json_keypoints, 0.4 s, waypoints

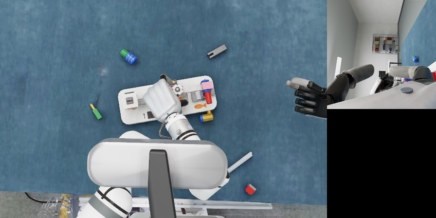R 418 -304 217, 62 78 5, 5 2 -100, 22, tips -1 95 123, -16 115 150, -14 79 81, -30 80 71, -46 83 61. L 406 4 157, 51 -48 -71, 70 72 2, 39, tips 1 87 128, 20 123 148, 18 80 82, 34 81 71, 54 79 71. Camera 199 41 1120, 15 0 -99, 1 -100 0
{"right": {"points": [342.9, -397.5, 211.5, 416.8, -304.4, 238.1, 418.8, -303.5, 196.4], "thumb": [-1.0, 95.0, 122.9], "index": [-16.2, 114.7, 150.0], "middle": [-13.9, 79.2, 80.8], "ring": [-30.3, 79.7, 70.6], "little": [-45.9, 83.1, 61.0]}, "left": {"points": [344.0, 61.9, 242.0, 426.4, 25.3, 157.4, 385.0, -17.0, 156.1], "thumb": [0.8, 87.2, 128.3], "index": [20.1, 123.2, 148.5], "middle": [18.0, 79.6, 81.5], "ring": [33.5, 80.8, 70.6], "little": [54.3, 79.0, 70.8]}}

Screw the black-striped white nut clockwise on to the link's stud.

{"right": {"points": [342.9, -397.5, 211.4, 416.7, -304.4, 239.8, 418.8, -303.4, 194.4], "thumb": [-0.9, 95.4, 122.2], "index": [-16.3, 114.2, 149.8], "little": [-45.9, 83.1, 61.1]}, "left": {"points": [343.4, 61.3, 241.2, 423.3, 22.1, 156.5, 387.0, -15.0, 155.4], "thumb": [0.6, 87.9, 127.5], "index": [20.3, 120.9, 147.9]}}
